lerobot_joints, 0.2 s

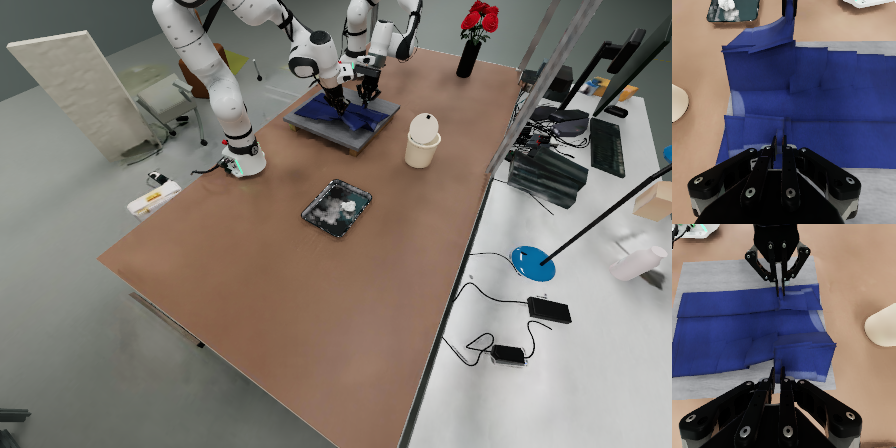R joints 48 -14 1 -157 29 156 -59, 283 -167 181, 5 34 -94, 99 -11 1, 12. L joints 19 44 -68 -134 62 157 0, 308 35 120, -1 -41 -91, -100 4 -1, 12. Camera 850 -1146 862, -31 50 -81, 86 51 -2
{"right_j1.pos": 48.5, "right_j2.pos": -13.8, "right_j3.pos": 1.0, "right_j4.pos": -156.8, "right_j5.pos": 29.3, "right_j6.pos": 156.5, "right_j7.pos": -59.2, "right_grip.pos": 13, "left_j1.pos": 19.4, "left_j2.pos": 44.2, "left_j3.pos": -68.4, "left_j4.pos": -134.0, "left_j5.pos": 62.3, "left_j6.pos": 156.5, "left_j7.pos": -0.4, "left_grip.pos": 13}

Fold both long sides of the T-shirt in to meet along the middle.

{"right_j1.pos": 49.4, "right_j2.pos": -10.1, "right_j3.pos": 2.3, "right_j4.pos": -151.9, "right_j5.pos": 30.0, "right_j6.pos": 155.8, "right_j7.pos": -58.0, "right_grip.pos": 0, "left_j1.pos": 19.4, "left_j2.pos": 45.5, "left_j3.pos": -68.8, "left_j4.pos": -133.8, "left_j5.pos": 62.0, "left_j6.pos": 156.3, "left_j7.pos": -0.2, "left_grip.pos": 0}
